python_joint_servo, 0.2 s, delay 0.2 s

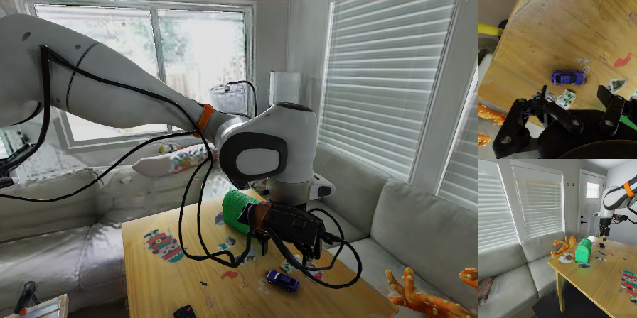R joints 1 16 -19 -104 7 119 -52, 602 -175 68, 0 0 -100, -51 86 0, 88. Camera 315 -482 480, 46 81 -37, 86 -50 -2
arm.servo_j([0.025, 0.279, -0.339, -1.812, 0.125, 2.080, -0.900])
arm.gripper.move(0.088)

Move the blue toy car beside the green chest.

arm.servo_j([0.019, 0.303, -0.331, -1.841, 0.137, 2.132, -0.911])
